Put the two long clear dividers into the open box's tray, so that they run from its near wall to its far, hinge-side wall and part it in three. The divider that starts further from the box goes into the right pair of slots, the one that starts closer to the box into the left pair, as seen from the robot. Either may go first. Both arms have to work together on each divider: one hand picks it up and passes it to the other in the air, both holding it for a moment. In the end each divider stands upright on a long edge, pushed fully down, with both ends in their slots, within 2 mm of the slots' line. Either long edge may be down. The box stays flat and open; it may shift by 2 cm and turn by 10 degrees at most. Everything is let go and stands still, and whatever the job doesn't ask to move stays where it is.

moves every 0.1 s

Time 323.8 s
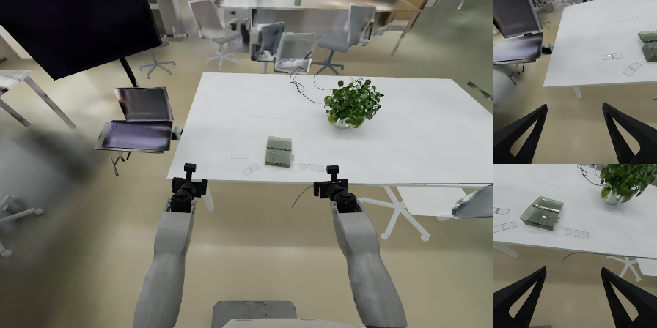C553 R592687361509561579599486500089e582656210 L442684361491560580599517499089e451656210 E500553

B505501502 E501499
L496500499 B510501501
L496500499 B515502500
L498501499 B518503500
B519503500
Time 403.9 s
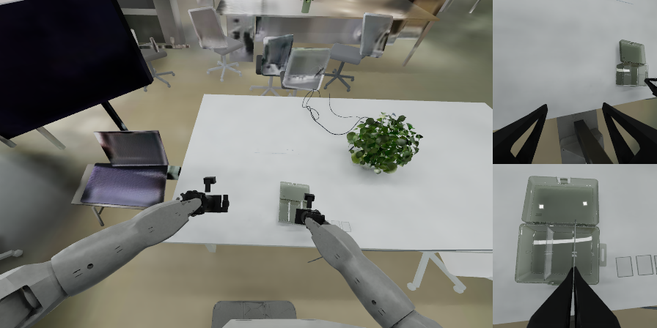C554 R567726332508587548599500484002e601651208 L469693332527588540596476487088e380619235 E500553

R498503500
R499505500
R500503500
hold
R500498501
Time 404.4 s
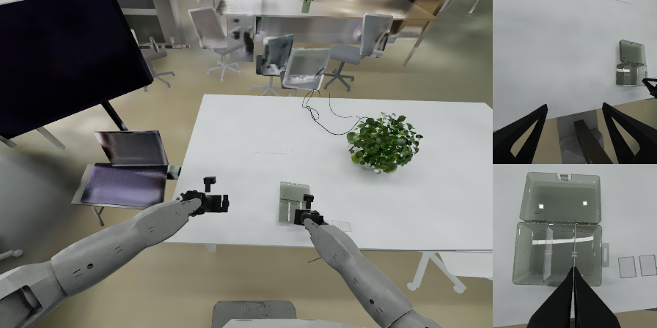C554 R567728332508587548599500484002e600651209 L469693332527588540596476487088e380619235 E500553

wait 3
R499500500
hold
R499503500
R499506500
R500505500
hold
hold
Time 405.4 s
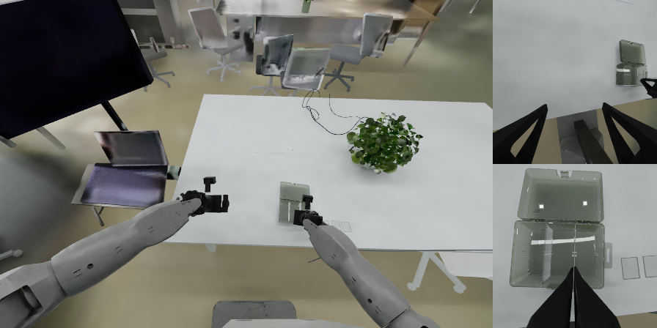C554 R566730332508587548599500484002e600652209 L469693332527588540596476487088e380619235 E500553

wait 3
R500502499
R500505499
R500507499
R500507499
R500506499
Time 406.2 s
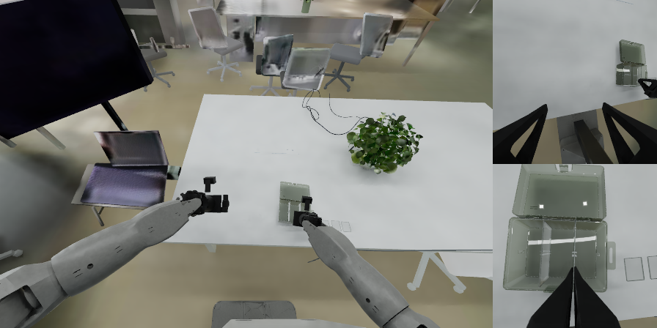C554 R566733332508587548599500484002e599652210 L469693332527588540596476487089e380619235 E500553

R500506499
R500505499
R500504500
R500504500
R500502500
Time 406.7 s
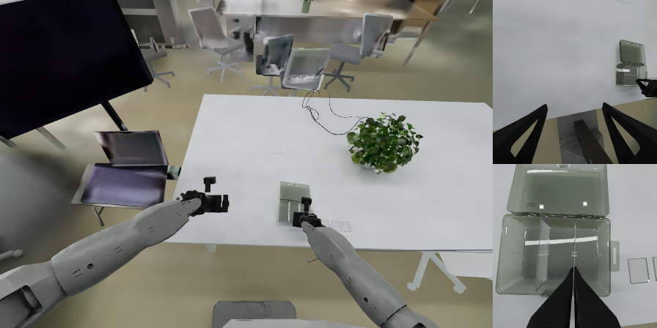C554 R566735332508587548599500484002e599652210 L469693332527588540596476487089e380619235 E500553

hold
R500501498
R500501498
R500501498
R500501498
R500500500
R500500500
R500499499
R500498499
R500498500
R500497499
R500496499
R500495499
R501496500
R502498499
R501498499
R501497499
R501498499
R500498500
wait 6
R500499500500500500519
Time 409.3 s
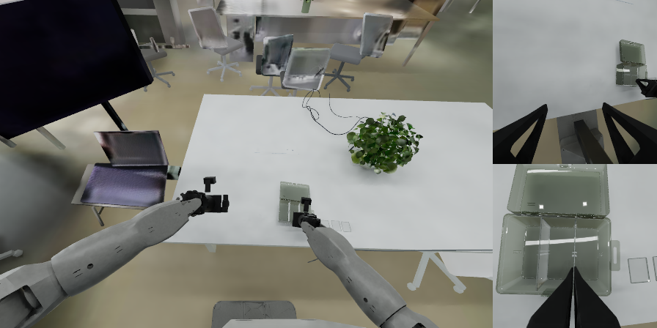C554 R566735332508587548599500484003e599652210 L469693332527588540596476487089e380619235 E500553

R500498500500500500519
R500498501500500500515
hold
hold
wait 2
R500488500
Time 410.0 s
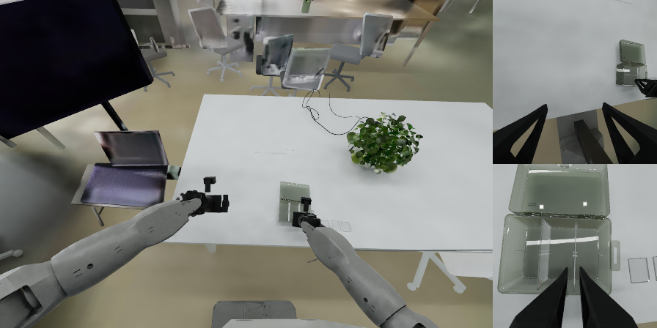C554 R566735332508587548599499484019e599652210 L469693332527588540596476487089e380619235 E500553

R500477500
R500461498501500501511
R505452495501500500511
R509452487501500500540
R511457480500499500540
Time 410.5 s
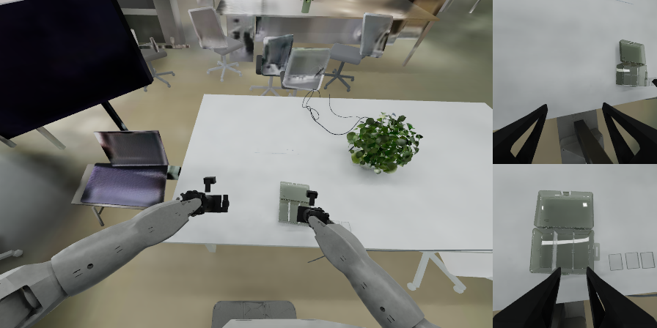C554 R567714330508587549599500483051e603651204 L469693332527588540596476487089e380619235 E500553

R509471480500499500540
R506482485500500500530e506496484
R503491493500500500518e500499492
R500497497499500500507
R498500499
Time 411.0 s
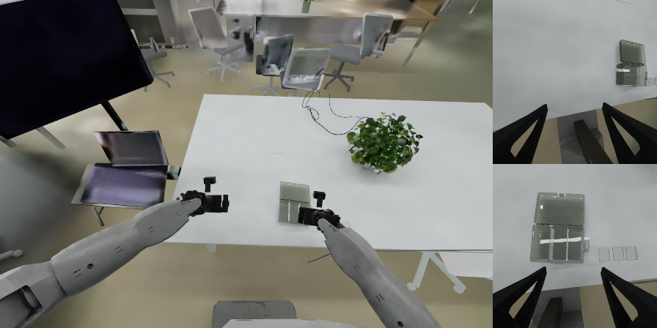C554 R571708325508587548599499484088e606649199 L469693332527588540596476487089e380619235 E500553

R498500500
hold
hold
hold
hold
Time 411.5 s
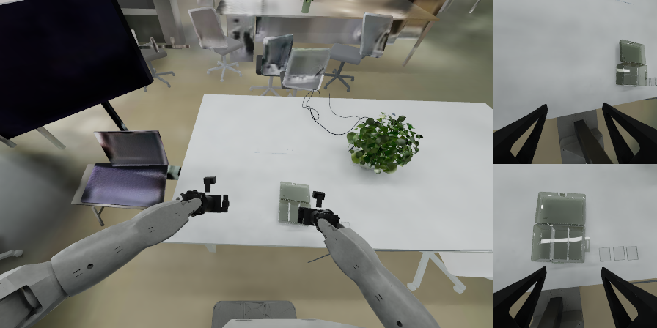C554 R570708325508587548599500484088e606649199 L469693332527588540596476487089e380619235 E500553

hold
hold
hold
hold
hold
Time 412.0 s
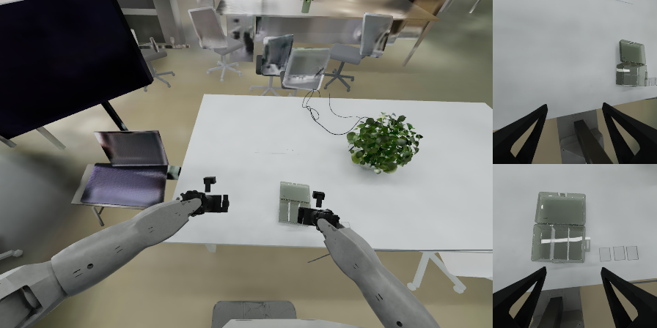C554 R570708325508587548599500484088e606649199 L469693332527588540596476487089e380619235 E500553

hold
hold
hold
hold
hold
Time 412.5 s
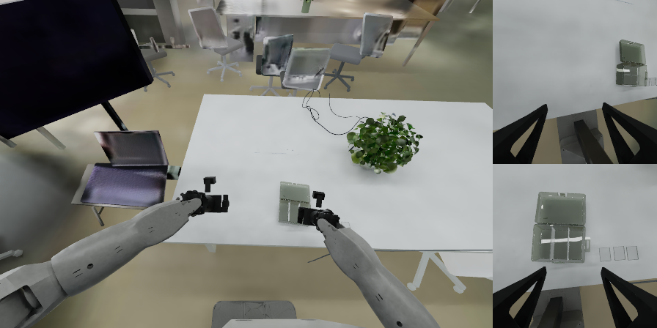C554 R570708325508587548599500484088e606649199 L469693332527588540596476487089e380619235 E500553

done
